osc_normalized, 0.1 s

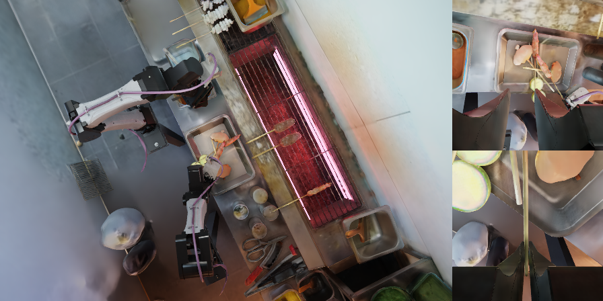R 101 -32 84, 25 18 -95, 66 -75 3, 4. L 246 243 351, 55 -22 -80, 13 -93 34, 26. Camera 221 12 1364, 2 4 -100, 91 -42 0

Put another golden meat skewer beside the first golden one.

[0.001, 0.007, 0.100, 0.012, 0.000, 0.000, 1.00, -0.066, 0.151, 0.011, -0.040, -0.010, 0.003, 0.38]
